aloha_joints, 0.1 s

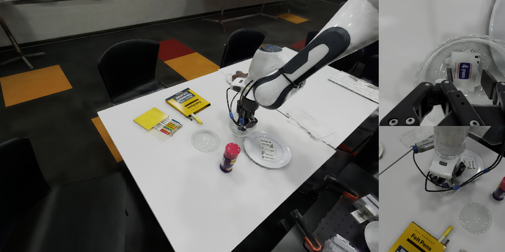R joints -12 34 7 -122 -12 157 -63, 559 -37 33, 0 0 -100, -91 41 1, 43. Camera 249 528 618, 53 -45 -72, -59 -80 7
[-0.207, 0.598, 0.122, -2.135, -0.202, 2.734, -1.092, 0.48]

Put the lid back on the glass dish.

[-0.220, 0.535, 0.141, -2.151, -0.186, 2.685, -1.088, 0.48]
